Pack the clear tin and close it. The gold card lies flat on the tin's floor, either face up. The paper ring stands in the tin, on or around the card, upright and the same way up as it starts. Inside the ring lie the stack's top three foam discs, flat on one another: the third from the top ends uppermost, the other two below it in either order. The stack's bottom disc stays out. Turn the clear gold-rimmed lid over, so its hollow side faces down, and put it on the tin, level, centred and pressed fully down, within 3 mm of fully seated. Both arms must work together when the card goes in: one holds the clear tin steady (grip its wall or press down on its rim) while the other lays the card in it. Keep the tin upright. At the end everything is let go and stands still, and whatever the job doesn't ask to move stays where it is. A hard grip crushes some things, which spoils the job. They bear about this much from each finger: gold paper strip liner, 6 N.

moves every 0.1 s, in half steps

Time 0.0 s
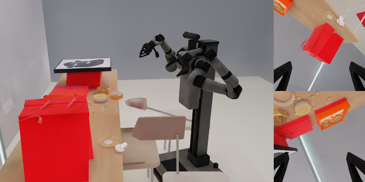C521 R506616752428562470501458409089e582643817 L551613631424560474559546434089e649646633

R478520496513492500492 L495528490503514503500
R455540495525486502492 L491552482507528509500
R464530494519488500500 L498542480508520507500
R466524494518488502492e463490502 L500536481507520509500e489542513
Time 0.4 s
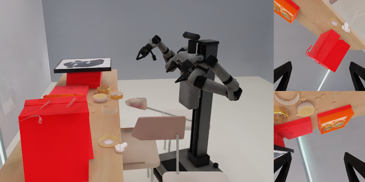C521 R500623752430566473508470405080e578640818 L549623628420559489547550428089e650650636

R453536496527484503492e454484503 L494550481507530511500e478546507
R466526494520488503500 L498530482505520510500
R467522491520488505492 L497524484505520510500
R451534494526486505492 L492546480507530511500
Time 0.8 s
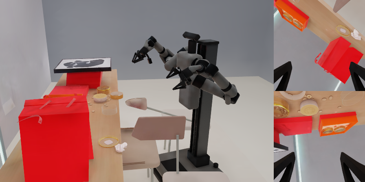C521 R491630751430568478517487402068e571637819 L548633625417556507531555422089e647656636

R464530494519488500495 L495536483506520508500
R466524494519488500500 L489522490505520510500
R453536496527484503500 L477534498506532513500
R464530494521488501500 L484528492506520508500
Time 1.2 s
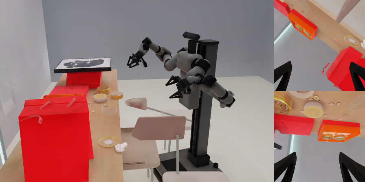C521 R483638750432571483526503404066e564631819 L545643622418552523516560421089e640662635

R468524493518488502491 L472508507499512508500
R457530496523486502491 L452516521495514507500
R463532496521488501500 L456516523496512505500
R468526493518488502492 L456504523498510506500e471506492
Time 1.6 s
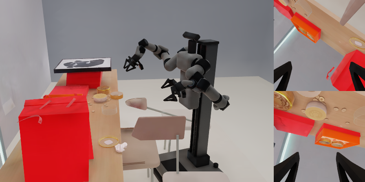C521 R476643749432572487535516408055e558626818 L537647625419551528509559420089e632666634

R463530496521488501492 L444508531496512505500e469502487
R461534495523488500500 L441512536497512503500
R460532492523488502500 L440506532496512505500
R460534494523488502500 L438506531498512506500
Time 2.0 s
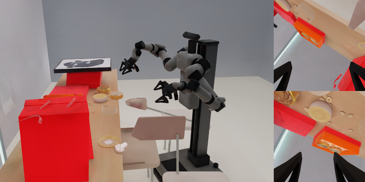C521 R468649748431572493542531415049e552620815 L525652631421552533503557418089e624667632

R461538495522488499500 L439504534498512506500
R463538496522488499492 L441506536496512505500e456502493
R463538496523488502492 L441508536496514505500e458498492
R461538495523488500495 L439508534496512505500
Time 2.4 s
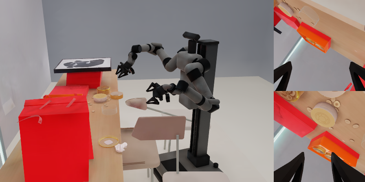C521 R461656747431572498549545425041e545615811 L513657638424552538495554416089e615668631

R461538495522488499491 L439508534490510503488
R461534495521488501491 L439510534487508500488e465478479
R464538494521488501500e468460470 L441512534484508498495e472462465
R476526496513492500500e478462479 L462504516485504499500
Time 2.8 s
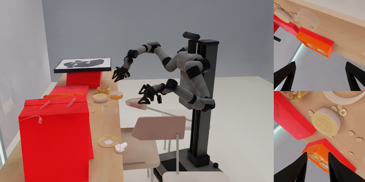C521 R454666747432573504554554436032e538609805 L501662645427557537492547412077e607665628

R475510493514490503500 L463504521488506498489
R462506489517488506500 L448514526486506497488
R461530495521488501500 L439516534484506497494e453464482
R478528496515492499500 L455500520489504500500e471462479
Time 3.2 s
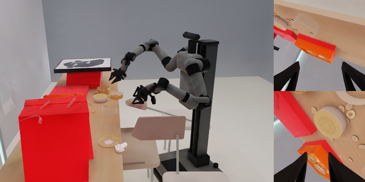C521 R448668745430571506558562447032e533604799 L492667651431563535490539409065e599661626

R477528498515492501492 L460502518485506499488
R465528498518490502492e473472457 L446514521484504498488
R463536498521490501500e468470446 L439516540484508497494
R477520494516492502500 L455500526489506500500e453474501
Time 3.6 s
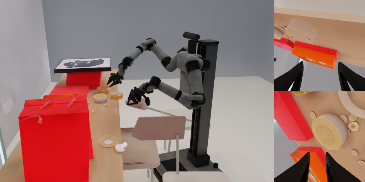C521 R443675746429570511561568458024e528601791 L483672656434569529488529405053e590656626

R470510489514490503491 L453498524489504500489e455470501
R465524496518490502491 L446510526486506497489
R463536498521488501500 L437516533484506497494
R480534497515492499500e479494457 L455498533489506500500
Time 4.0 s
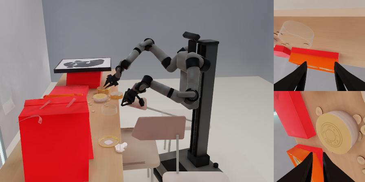C521 R436679744427567513562573471015e524600783 L473677660437574523487519403042e580652628

R477528498515492501500e482494455 L454498535490508499488
R465524496518490502500 L446512534487508495488
R460524494520488503500 L441514541485508495494
R476526496515492501500 L456500540490508499500
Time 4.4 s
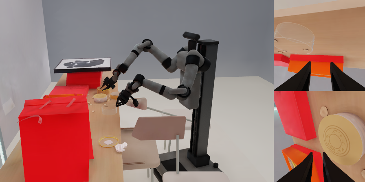C521 R429683743425564516562577484015e520600775 L464682665441579518484510402030e569647634

R494520500507496498500 L462496531493506502488e461460516
R497506501 L465502528494506500488e463456515
R497498503 L468502518492504497495
R497498503 L467490520494504500500
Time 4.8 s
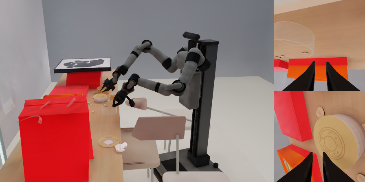C521 R430685743426565516563576486015e519602773 L458685668443581514482504402017e563641637

R497498503e500510506 L476490527496506501500
R497500503e500510506 L479494522497506501500e480462510
L483498517e483460505
L485490514497502501500
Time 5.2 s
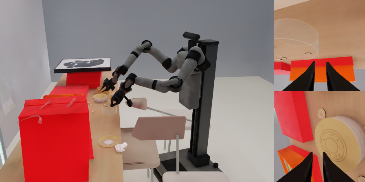C521 R429685744425564517563577486015e519602773 L455686670444582512480501402017e559636639

L483490513
L484496520498504499500
L490496518e485468512
L493490513e492470504
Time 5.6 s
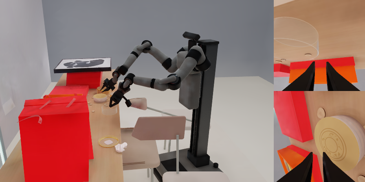C521 R429685744425565517563576486015e519602773 L453687672445582511479499402017e557633641

L493484508
L495488502
L496492505
L497490508
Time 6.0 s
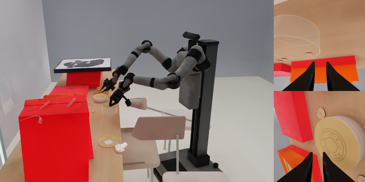C521 R429685744425564517563576486015e519602774 L453686673444582511479499402017e556631642

L496490505
L497494503
L499496502
hold
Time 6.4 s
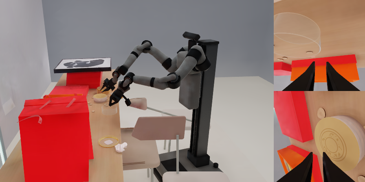C521 R429685744425564517563576486015e519603773 L453685673444582512478500402017e556631642

hold
R473510503502500507500 L489512502
R447522507502500511500 L479524505
R439536506504500512500 L476530507
R444544510507500511500 L476526515e475476536
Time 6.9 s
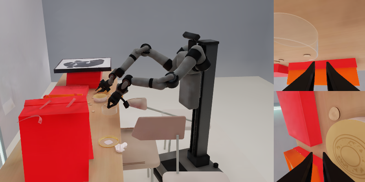C521 R418687745420557518556582486015e517609769 L449690672444582512480501402017e553631646

R471542505504498506500 L481522510e478468533
R496536499 L487514506
R503520499 L488512509
R501508498 L492520510
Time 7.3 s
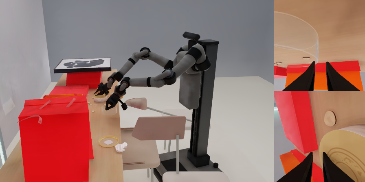C521 R416693746420557518555582487015e516615767 L446693673444582512479500402017e550627651

R512500496 L494518506e486480527
R524498493 L494514504e486474527
R532500492 L497500503498502499495
R527492495 L497494508499502502495
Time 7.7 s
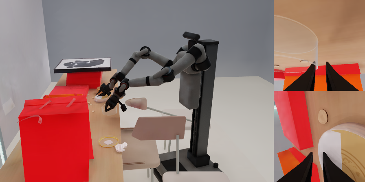C521 R421694745419556518555583489015e517613769 L445696673444582512480500402014e548624655

R516490497 L502500507500502500495
R504488499 L502504505498502499495e495482513
R510476497501502504500 L502506501498502499495e495480515
R517466493 L500498500498502499495
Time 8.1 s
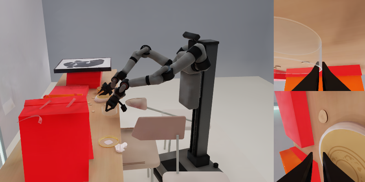C521 R424692744419556519555583489015e518611771 L445696673445582512479500402004e548622656

R541476487501500509508 L499496504499502502495
R558486486501500515508
R567500485500500511505e509480522
R564504493501502509500e506480513 L501504496e495486513
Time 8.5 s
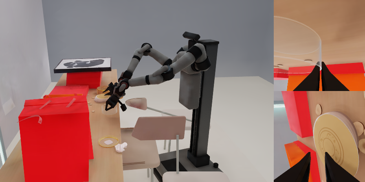C521 R435690740415549518548587490022e519608776 L445696674444582512478500402003e548622656

R549492492502502511500 L499502496500498500507e495484513
R540492495503502510500 L497496501
R534498493502500507500 L501498504
R531502496501502504500
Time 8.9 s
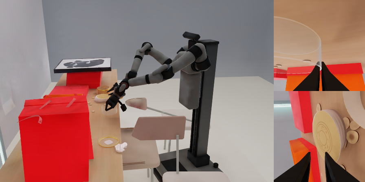C521 R443688739412543519542590492022e520607778 L445696674444582513478500402003e547620657

R522502499e499482491
R513508498501500504500e497484484 L499500496
R506506500503500510500
R508512501502500507500 L499502496
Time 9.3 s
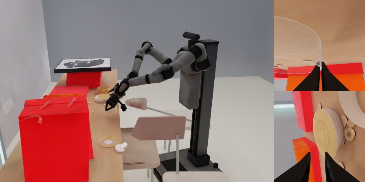C521 R445689738410539520538592491022e520606777 L445696674444582512478500402003e547620657

R513520500501500503500
R513520500503500503500
R511518500502500505500e493502483
R511514500e495496483
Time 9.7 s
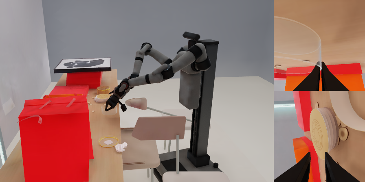C521 R447692738409537519536593492022e519607776 L445696674444582512479500402003e547620657

R508510503
Le497494508
R499498504 Le497494508
R501498504
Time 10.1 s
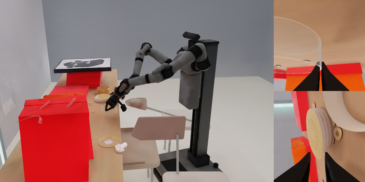C521 R447693738409537519536593492022e519607775 L445696674444582512478499402003e547619658

R501498504
hold
hold
hold
